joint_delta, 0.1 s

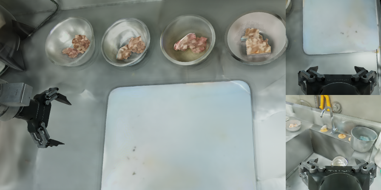R joints -130 35 109 91 39 -22 -75, 309 -591 240, 72 38 -57, 48 -88 2, 102. L joints 79 45 -1 -103 -47 -14 52, 328 468 149, 0 -18 -98, -100 1 0, 101. Camera 153 11 873, 31 33 -89, 10 -95 -31

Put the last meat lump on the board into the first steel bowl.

done
